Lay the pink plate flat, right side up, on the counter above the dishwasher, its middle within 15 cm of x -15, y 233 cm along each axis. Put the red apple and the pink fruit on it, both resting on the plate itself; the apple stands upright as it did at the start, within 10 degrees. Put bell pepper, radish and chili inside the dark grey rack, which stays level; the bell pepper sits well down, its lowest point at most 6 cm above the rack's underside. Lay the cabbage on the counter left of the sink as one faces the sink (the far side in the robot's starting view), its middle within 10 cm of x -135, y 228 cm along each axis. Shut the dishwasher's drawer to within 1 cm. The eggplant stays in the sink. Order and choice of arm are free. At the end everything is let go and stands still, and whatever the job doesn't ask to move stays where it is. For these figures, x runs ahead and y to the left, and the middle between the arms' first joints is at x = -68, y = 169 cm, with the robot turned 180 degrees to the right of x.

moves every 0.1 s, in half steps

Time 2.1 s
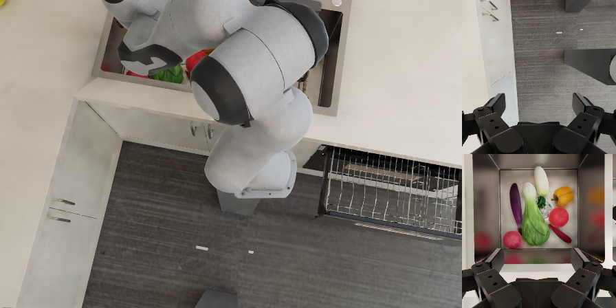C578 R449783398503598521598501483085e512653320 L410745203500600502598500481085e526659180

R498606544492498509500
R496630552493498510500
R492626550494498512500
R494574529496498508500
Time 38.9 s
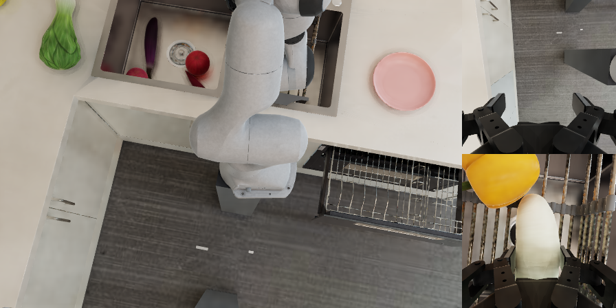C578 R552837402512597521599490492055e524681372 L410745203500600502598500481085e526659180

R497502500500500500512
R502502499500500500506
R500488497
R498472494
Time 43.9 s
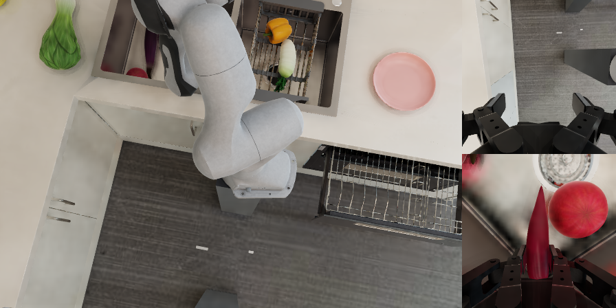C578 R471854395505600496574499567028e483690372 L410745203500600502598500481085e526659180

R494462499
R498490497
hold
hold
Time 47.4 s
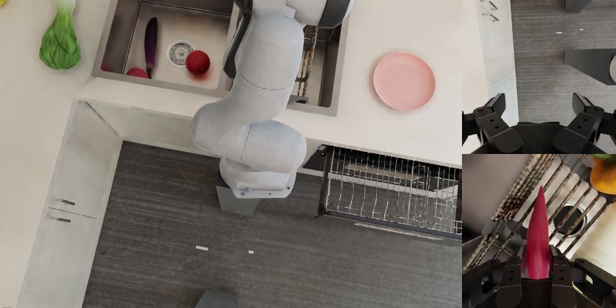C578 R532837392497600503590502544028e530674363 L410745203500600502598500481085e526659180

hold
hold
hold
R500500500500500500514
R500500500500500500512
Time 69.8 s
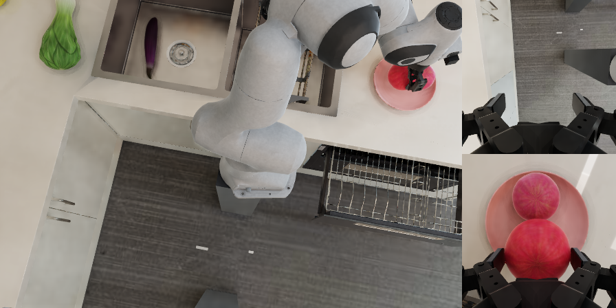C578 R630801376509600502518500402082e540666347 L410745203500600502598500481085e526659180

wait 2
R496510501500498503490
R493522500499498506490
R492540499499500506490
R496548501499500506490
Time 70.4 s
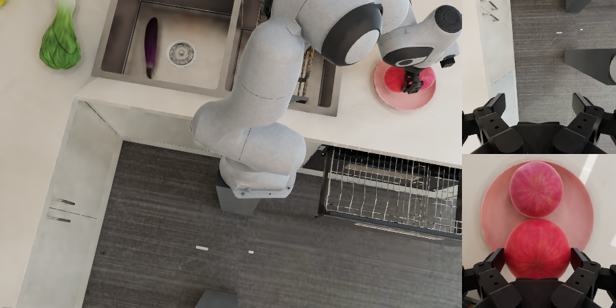C578 R629807376505600501519500402082e542668349 L410745203500600502598500481085e526659180

R498540501
R504528502
R504514502
R500514500
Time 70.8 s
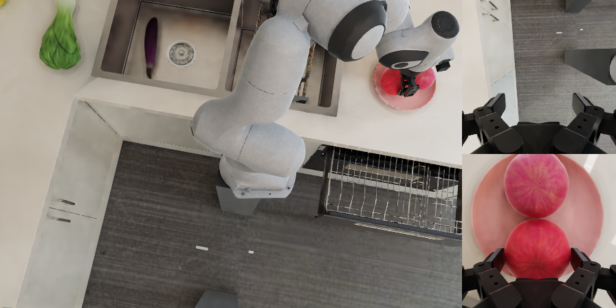C578 R628812376504600501519500402082e545671352 L410745203500600502598500481085e526659180

R501508502
hold
R503500500500500500514
hold
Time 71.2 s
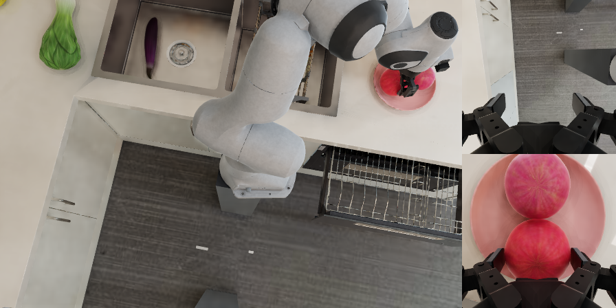C578 R629813376504600501519500402084e545671353 L410745203500600502598500481085e526659180

hold
hold
R499488498
R497474500
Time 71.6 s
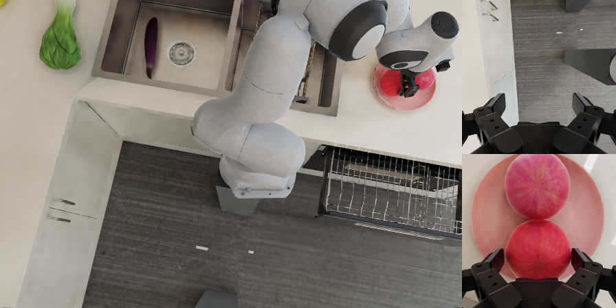C578 R629812376504600501519500402085e545670352 L410745203500600502598500481085e526659180

R497446500
R494430499
R493440498
R494458495
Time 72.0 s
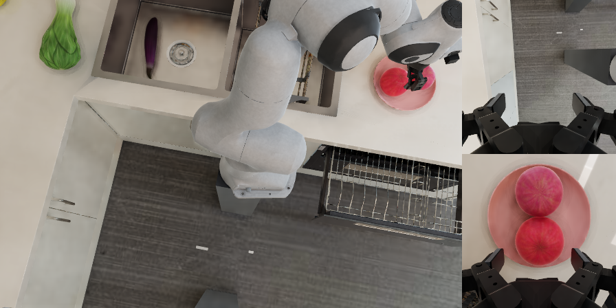C578 R629800376504600501519501402085e540665346 L410745203500600502598500481085e526659180

R496486495
R496496498
hold
hold
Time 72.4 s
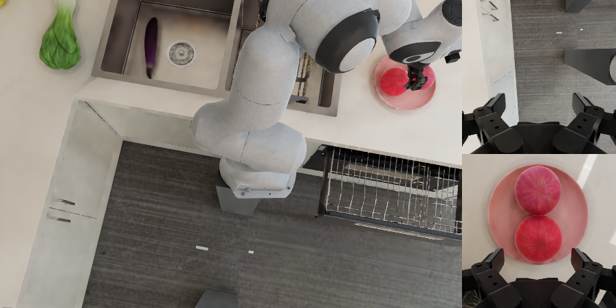C578 R628799376504600501519500402085e539664344 L410745203500600502598500481085e526659180

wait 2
R498500484503504500494
R498500470506506501494
R496504431510512500478
R496504406514518502482
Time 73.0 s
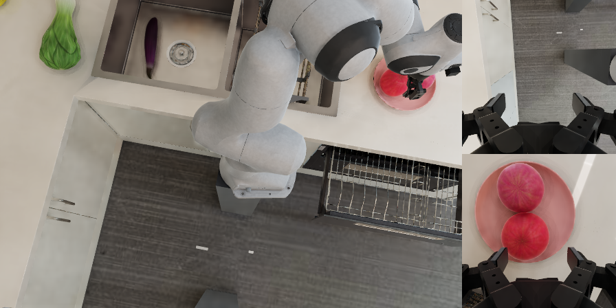C578 R628799366503600505511505401071e540662340 L410745203500600502598500481085e526659180

R491508380517520503464
R494508373520520503473
R491520373518520501466
R490528378517518500475
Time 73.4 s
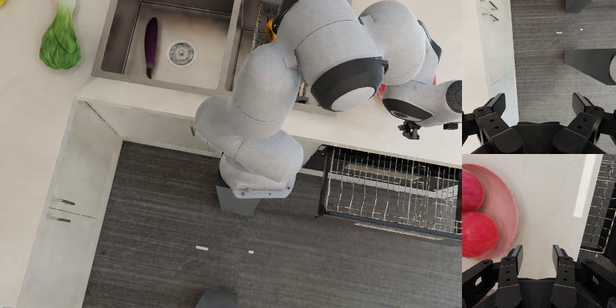C578 R626802339503598517495517402034e543659329 L410745203500600502598500481085e526659180

R489542384514512499476
R489552387514508499485
R489566387513506501491
R491568393513504498500
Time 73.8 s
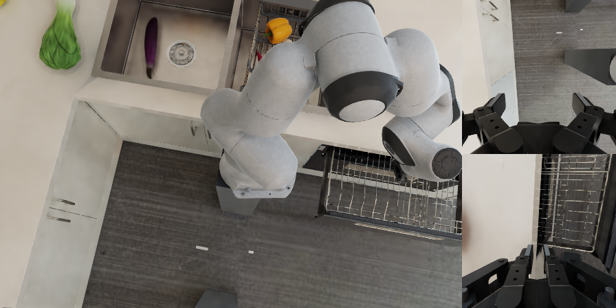C578 R622813314504596526489526404013e553664326 L410745203500600502598500481085e526659180

R490570395513504498495
R490572395513502498500
R490572395512502499495
R492574394512504499500
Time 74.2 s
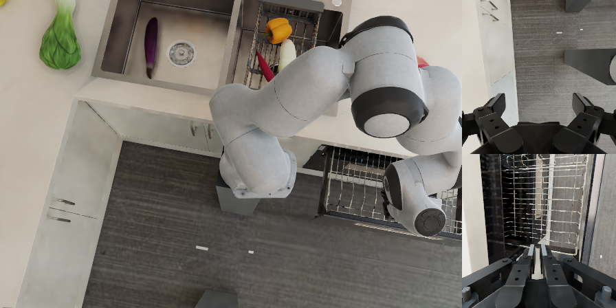C578 R619828291505594534486534407007e570675321 L410745203500600502598500481085e526659180

R492574397513502498495
R492574397513502498500e580594467
R493584409516504495500e578610465
R496594424518502497500
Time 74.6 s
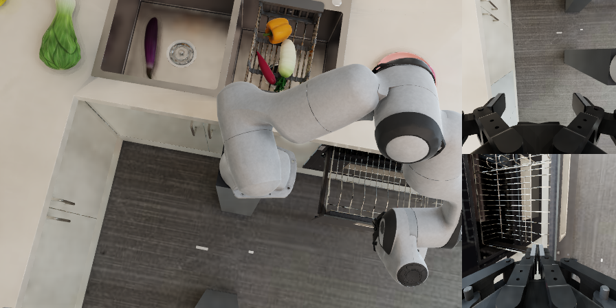C578 R615844270507590543484544411003e585695312 L410745203500600502598500481085e526659180

R499606448524500495500
R504606458528500494500
R508600484528502494490e539660486
R509600508526500495497e527664510
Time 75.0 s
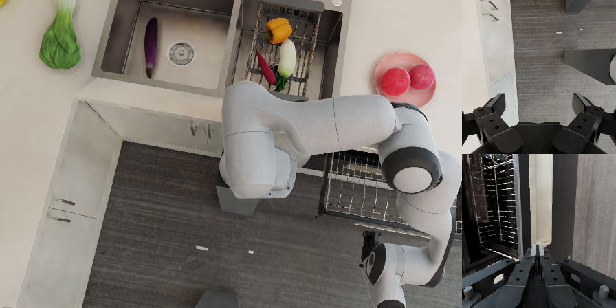C578 R615865264510580560485561422002e594721303 L410745203500600502598500481085e526659180

R511564529518498494498
R511526532514500495499
R514498532509502496499e501518522
R510500535510500497499e502528536
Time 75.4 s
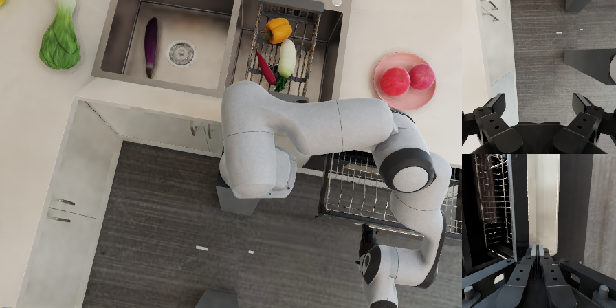C578 R616871270512574567487568428001e595733305 L410745203500600502598500481085e526659180

R509504553509500498499
R512504571509500498499
R515504581509500498499e499508553
R514504584510500497499e497514560
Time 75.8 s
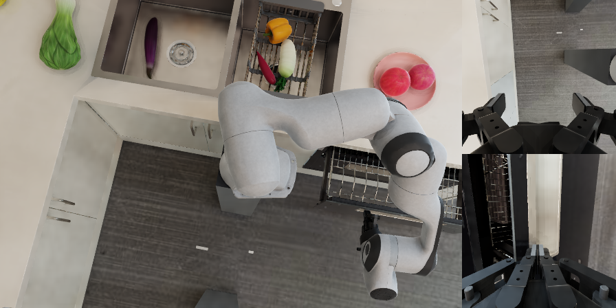C578 R619871283513569571487572432002e595736314 L410745203500600502598500481085e526659180

R515502588510500497499
R516502590510500497499
R514502587510502497499
R514500584510502497499e494500542
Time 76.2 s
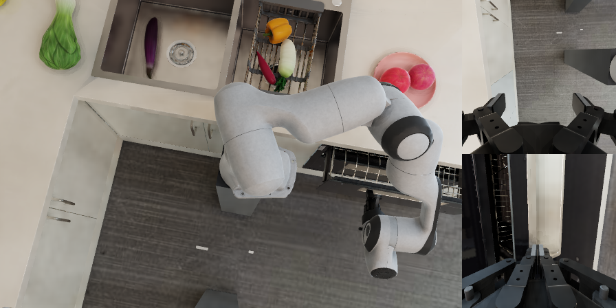C578 R622871300514564576489577437002e594736323 L410745203500600502598500481085e526659180

R514500584510502497499e491504546
R516498590512500499499
R516498590512500499499
R515498588510500497499
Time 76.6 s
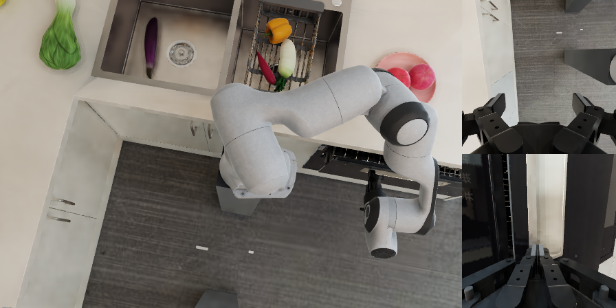C578 R625872318514558580489581443002e593736330 L410745203500600502598500481085e526659180

R513498572510500497499
R511498562509502498499
R509498543506502498499
R506498532
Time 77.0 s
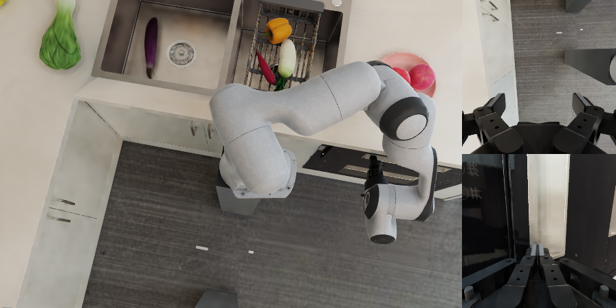C578 R627871328515554583490584447002e592735333 L410745203500600502598500481085e526659180

R506498525
R506498525503500498499
R505498516
R503498508
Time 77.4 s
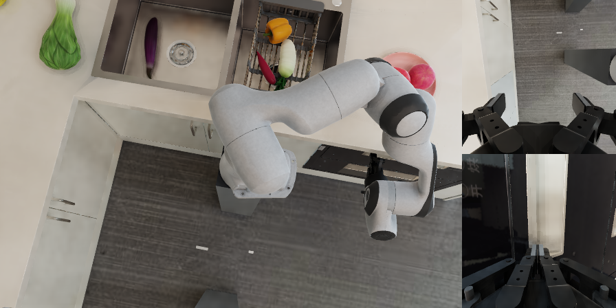C578 R627871330514555582490584446002e591734335 L410745203500600502598500481085e526659180

R500500500500500500499
R500500500
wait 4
R498498487
R495496476
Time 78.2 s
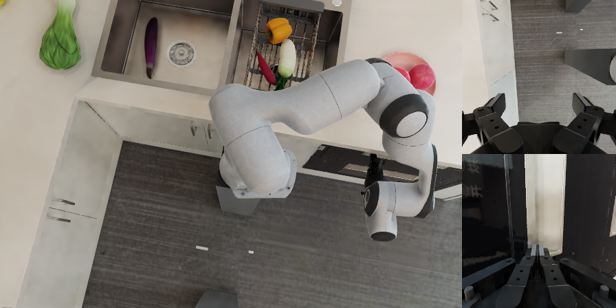C578 R627871329514555582490583446002e592734334 L410745203500600502598500481085e526659180

R490488445500500500514
R486482423497500500505
R483466406493500500539
R481454403490500500531
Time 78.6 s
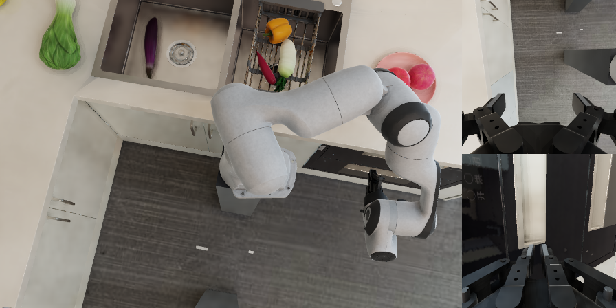C578 R624867311514558580489581443015e593733329 L410745203500600502598500481085e526659180

R483448416488500501540e498480501
R484452425490500503540e499486506
R487472452491498502540
R493484470496500501540
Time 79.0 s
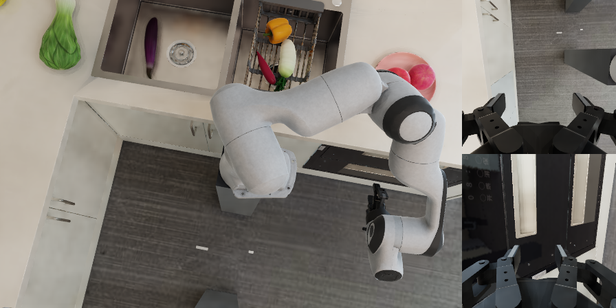C578 R621858297514564576488577437050e593730328 L410745203500600502598500481085e526659180

R497496490498500501540
R499498496500500500531
R501498502500500500522
R501500502500500500513
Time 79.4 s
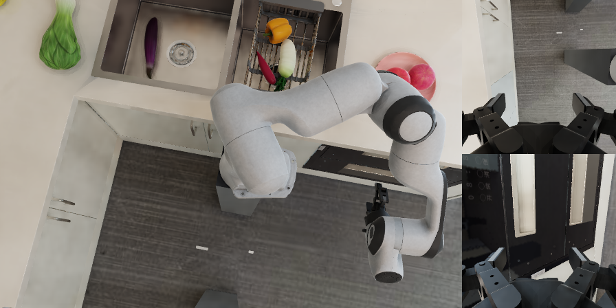C578 R621858296514564576488577437083e593730328 L410745203500600502598500481085e526659180

R501500502500500500505
hold
hold
hold
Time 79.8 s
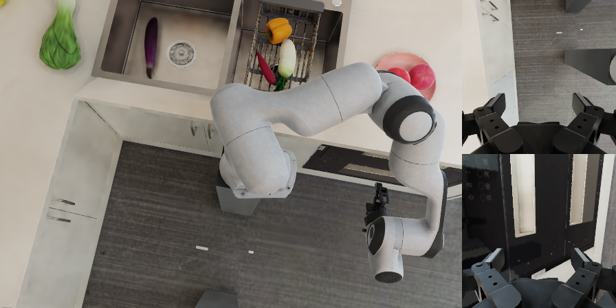C578 R621858297514564576488577437085e593730328 L410745203500600502598500481085e526659180

hold
hold
hold
hold
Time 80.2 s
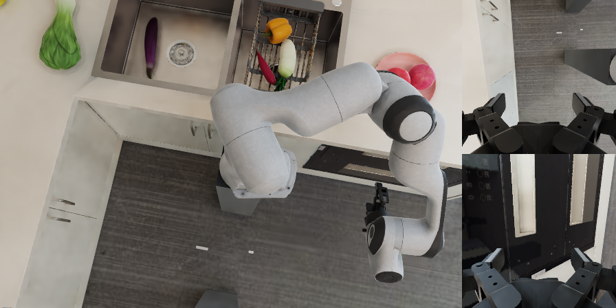C578 R621858297514564576488577437085e593730328 L410745203500600502598500481085e526659180

hold
hold
hold
hold
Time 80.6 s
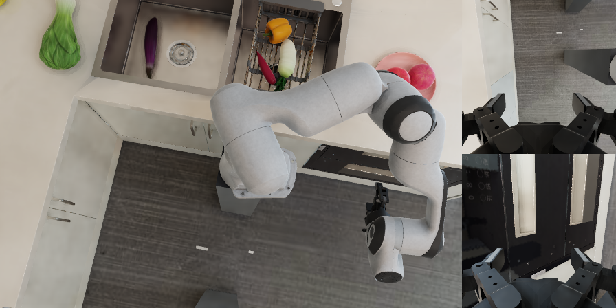C578 R621858297514564576488577437085e593730328 L410745203500600502598500481085e526659180

done
